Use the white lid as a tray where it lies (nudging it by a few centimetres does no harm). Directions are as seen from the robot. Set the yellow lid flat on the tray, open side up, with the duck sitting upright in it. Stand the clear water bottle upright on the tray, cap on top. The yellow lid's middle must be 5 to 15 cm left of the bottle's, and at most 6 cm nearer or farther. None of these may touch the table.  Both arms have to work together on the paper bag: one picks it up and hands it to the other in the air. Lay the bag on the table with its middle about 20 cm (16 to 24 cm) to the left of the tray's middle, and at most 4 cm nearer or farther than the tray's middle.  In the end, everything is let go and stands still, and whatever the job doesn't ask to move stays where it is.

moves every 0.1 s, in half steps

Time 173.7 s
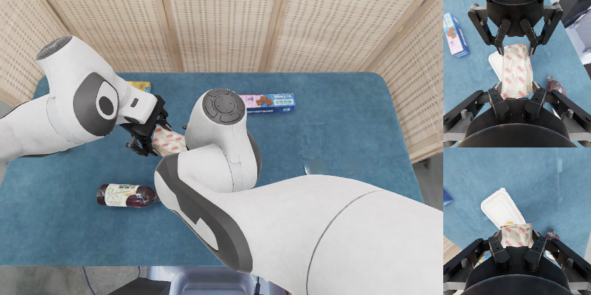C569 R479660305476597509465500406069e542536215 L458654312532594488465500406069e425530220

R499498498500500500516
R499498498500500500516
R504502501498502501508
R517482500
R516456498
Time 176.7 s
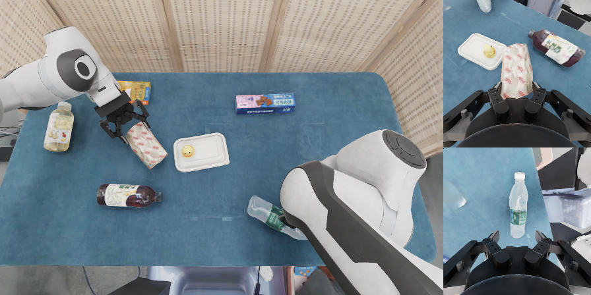C569 R543658268475596488459478412085e549524183 L431676326532584457420499440069e407559251

R544514473 L486516509497514497490
R534512481 L486522509497510497490
R522510485497500499500 L489516504497510499490
R525514482 L491512503497510499490
R521514488 L493516505497508499490
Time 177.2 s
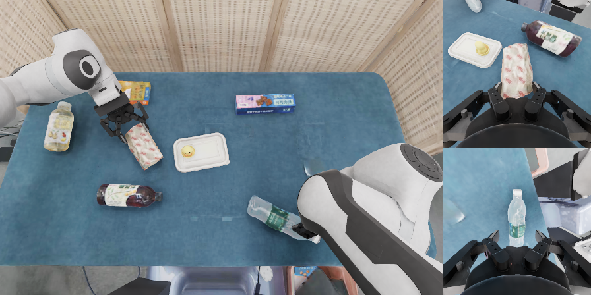C569 R551661263476596485458476412085e551524183 L428681327530583453415500447069e406565255

R512512491 L492516503497506499490
R510514492 L494512502
R511512494 L496508501500504500490
R509512497 L496508501
R505514496 L497512503
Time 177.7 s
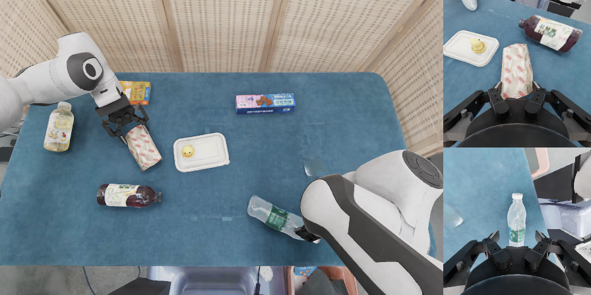C569 R553664261476596485458476412085e551524184 L427685328529582451414500449069e406569257

R502516495 L499514503500502500490
R501510497 L498510501
R500504500
hold
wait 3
R497522499 L496498501
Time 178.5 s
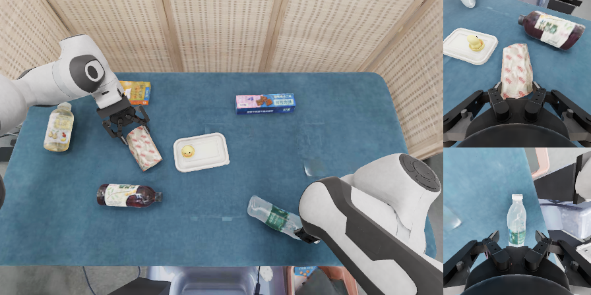C569 R553666260476596485458476412085e552525186 L427687328529582451413500450069e406570258

R492544495498502501500 L494500500
R486564492 L494504500
R485562493 L496508499
R488548496 L498508501
R492538495 L501508502
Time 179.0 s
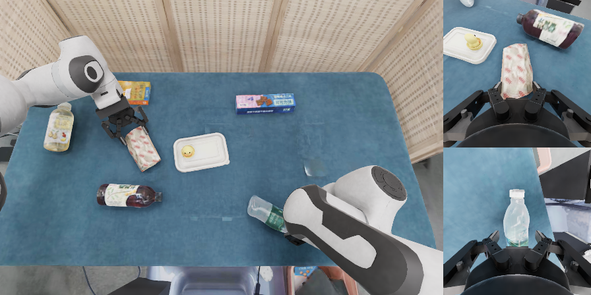C569 R550680258475596485458475413085e555527197 L426688328528582451413500450069e406571258

R494528496 L501508502
R492524496 L501508502
R493518498 L501508502
R496516499 L499506503
R500510500500500500460 L501504502499500498516
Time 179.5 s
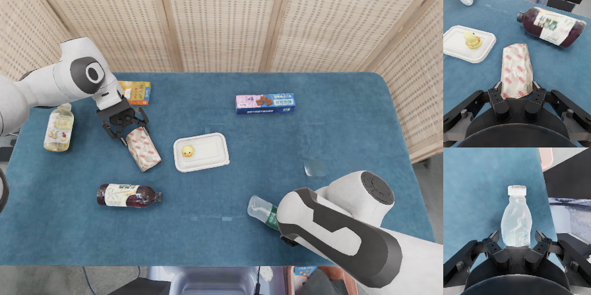C569 R549685257476596485458475413083e556529202 L426689328528582451413500450069e405572258

R500504500500500500460 L501502502499500498516
R498500501500500500460 L501502502498500501516
R500500500500500500460 L501500502500500500508
R500500500500500500460
R499502498500500500460
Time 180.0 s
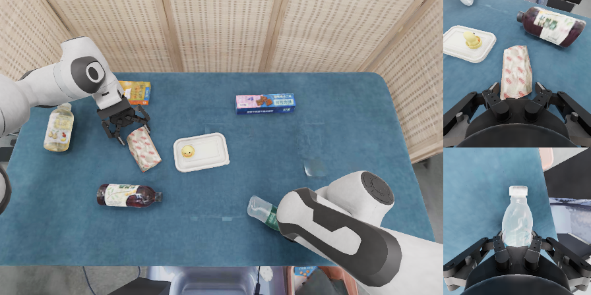C569 R549685258476596485458475413055e556529202 L426689328528582450413500450085e406572259

R499502498500500500460
R499502498500500500460
R499502498500500500460
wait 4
R496476501 L497482503
R495452504 L495462508
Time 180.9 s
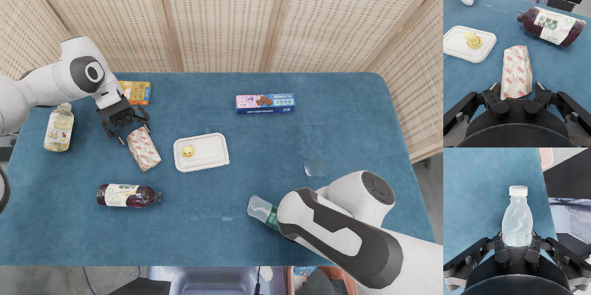C569 R549683258475596485458475413055e556529202 L425687329529582451413501450085e405572258

R478436521486512503490 L491446512
R464440535474522505490 L491444512
R464464541471524508490 L495454508
R474478535473526508490 L496458506
R480484522472526506490 L497458503
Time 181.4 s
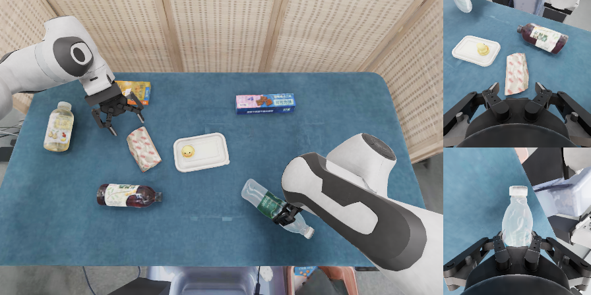C569 R541672265466589471443456431055e556529202 L424675332529582451413501450085e406568257

R475480526472526506490 L499458503
R473478531473526508490 L500462500
R474480527473526508490 L500466500
R478482527473526508490 L499468498
R476480528473524508490 L499468498
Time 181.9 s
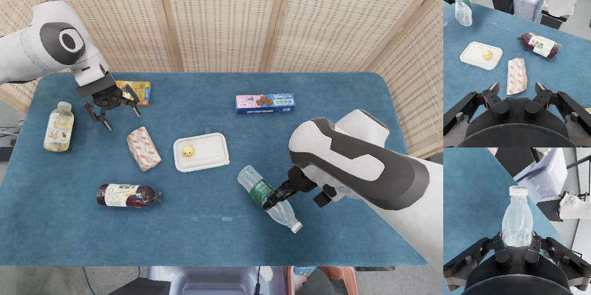C569 R534668271452578460432438460055e559534212 L423666332529582451413501451085e407564255

R474480529471524508490 L499470498
R474480529470526507490 L500472500
R474482529473526508490 L500484500
R476482528473526508490 L499494498
R475480526473526508490
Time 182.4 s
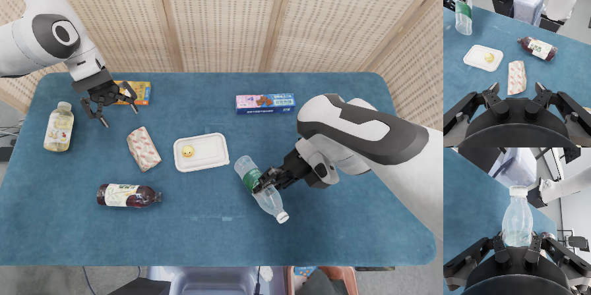C569 R527665278437564456431428495055e562540221 L423662332529582451413501451085e407563254

R476480528473526508490
R474480529473526508490
R474482529471524508490
R474482529471526508490
R474480529473526508490
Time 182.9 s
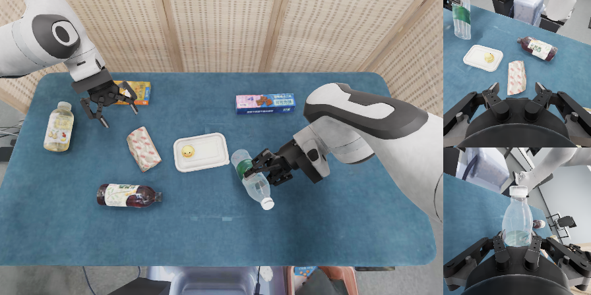C569 R520662286423548459438428531055e565546228 L423662332529582450413500450085e407563254

R475478526473526508490
R475478526473526508490
R475482530473526508490
R476482528473526508490
R474480529474524510490
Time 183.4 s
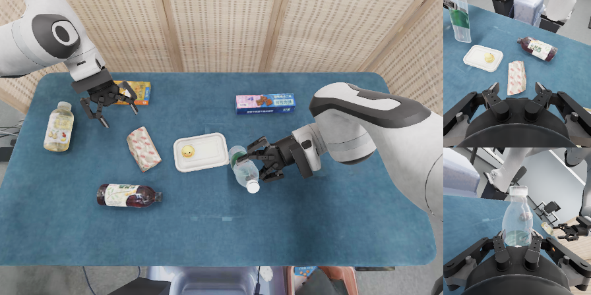C569 R513659293411534469454436562055e567549230 L423662332529582450413500450085e407563254

R474480529474526510490
R474480529473526508490
R474480529473526508490
R474480527473526508490
R474482527474526510490
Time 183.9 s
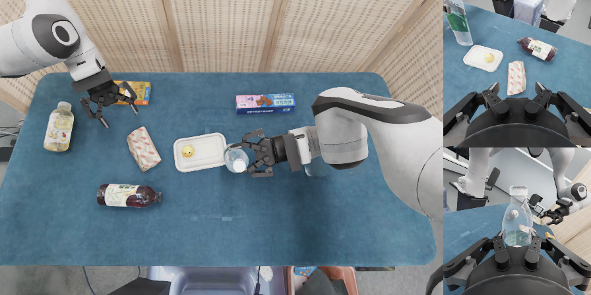C569 R507656301404522485476453585055e567551231 L423662332529582450413500450085e407563254

R474484527473526508490
R472482529473526508490
R473482531475526507490
R474482529475526507490
R474484527475526507490
